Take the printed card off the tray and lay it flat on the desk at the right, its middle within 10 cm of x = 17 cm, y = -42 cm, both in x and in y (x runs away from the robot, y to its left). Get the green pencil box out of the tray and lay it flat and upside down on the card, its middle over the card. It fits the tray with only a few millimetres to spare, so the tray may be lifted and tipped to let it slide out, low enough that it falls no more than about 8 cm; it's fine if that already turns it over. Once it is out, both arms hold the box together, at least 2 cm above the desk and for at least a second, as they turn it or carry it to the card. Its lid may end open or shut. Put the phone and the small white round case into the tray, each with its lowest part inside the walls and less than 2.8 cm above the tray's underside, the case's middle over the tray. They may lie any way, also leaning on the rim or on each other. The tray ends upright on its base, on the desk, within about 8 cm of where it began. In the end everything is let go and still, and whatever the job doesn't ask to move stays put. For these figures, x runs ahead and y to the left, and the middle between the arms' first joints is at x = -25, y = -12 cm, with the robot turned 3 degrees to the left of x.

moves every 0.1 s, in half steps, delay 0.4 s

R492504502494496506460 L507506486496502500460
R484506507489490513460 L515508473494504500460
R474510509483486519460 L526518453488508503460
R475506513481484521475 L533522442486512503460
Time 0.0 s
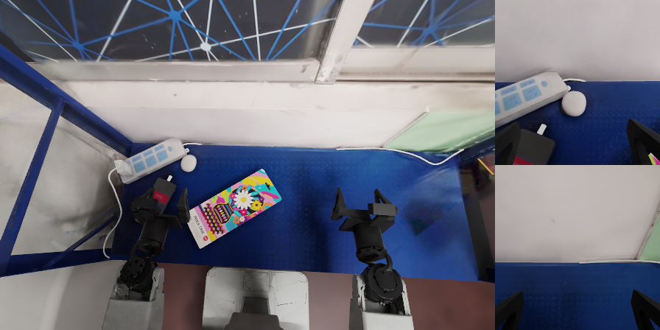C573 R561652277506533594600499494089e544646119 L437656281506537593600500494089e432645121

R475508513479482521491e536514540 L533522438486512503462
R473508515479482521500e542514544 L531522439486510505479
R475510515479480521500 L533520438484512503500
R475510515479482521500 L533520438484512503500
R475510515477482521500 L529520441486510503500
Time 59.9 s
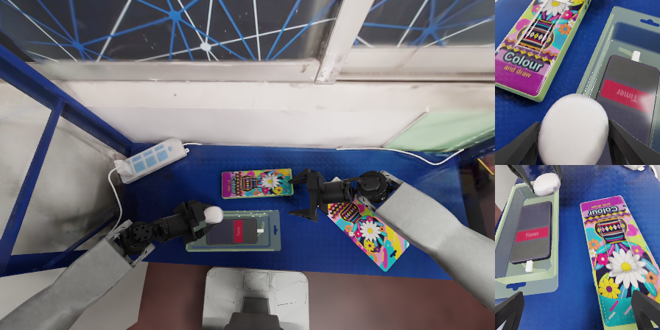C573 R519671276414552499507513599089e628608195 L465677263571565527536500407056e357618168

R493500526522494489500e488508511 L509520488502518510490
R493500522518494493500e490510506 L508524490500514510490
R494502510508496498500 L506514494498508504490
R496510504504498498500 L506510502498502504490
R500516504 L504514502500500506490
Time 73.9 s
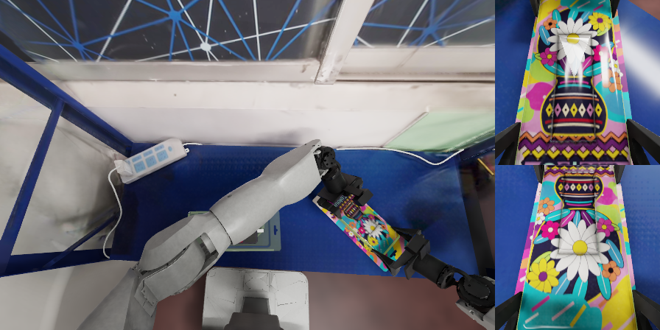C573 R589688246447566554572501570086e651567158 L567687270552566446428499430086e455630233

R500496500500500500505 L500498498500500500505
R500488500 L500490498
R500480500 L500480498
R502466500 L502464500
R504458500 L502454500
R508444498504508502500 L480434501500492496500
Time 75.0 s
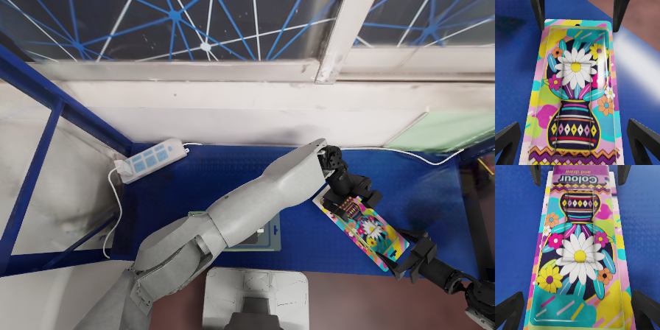C573 R588679246449564557574500567089e652559157 L568675267555564447431500428089e451631232

R506488494504516504500 L458480496496482496500
R504488492502514506500 L467468489498486494500
R506490494502512504500 L470478493500488496500
R508494496502510502500 L478486495500492498500
R506490494504516504500 L486494495
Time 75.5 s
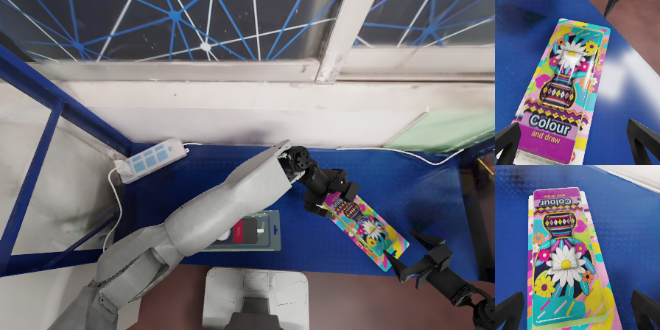C573 R591672245458559569585498553089e652552156 L553667269567561458448499415089e430636228

R510488492506520504500 L494496500
R506488490504518506500 L498494502
R508488492504518506500 L498494502
R508486494506520504500 L498494500
R508486492504520504500 L500494500
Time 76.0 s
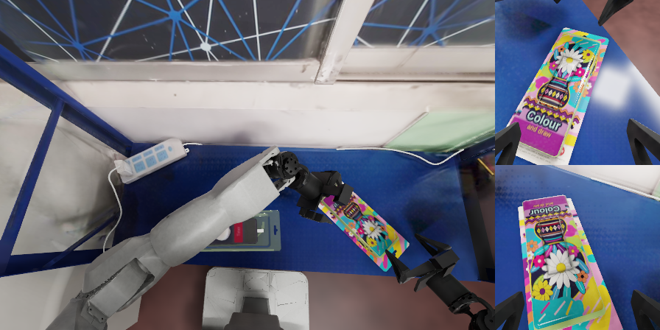C573 R592670244465555576591498542089e652551155 L550663267572559463454500411089e424638223

R504492492502512504500 L498494500
R502496496
R504498498
hold
R504500500
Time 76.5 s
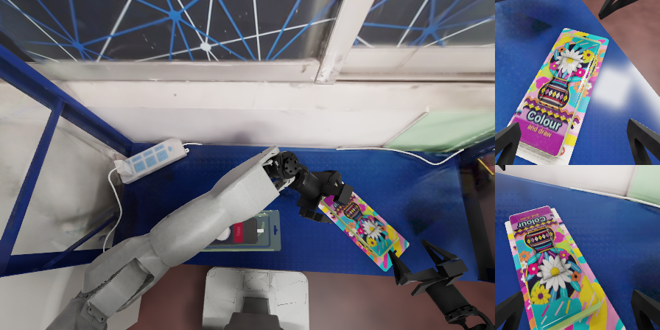C573 R593667242476550583596500528089e652551155 L550662267572559463454500411089e424638223

R504500500
hold
hold
hold
hold
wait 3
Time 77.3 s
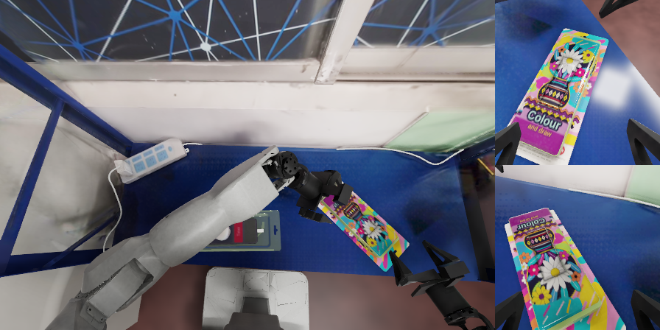C573 R593667242477550584596500526089e652550155 L549662267572559463454500411089e424638223

hold
hold
hold
hold
hold
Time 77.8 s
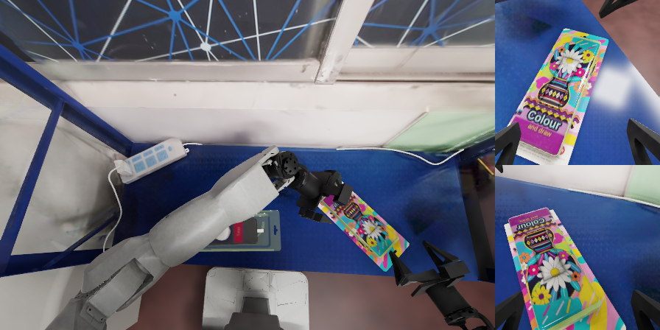C573 R593667242477550584596500526089e652550155 L549662267572559463454500411089e424638223

done
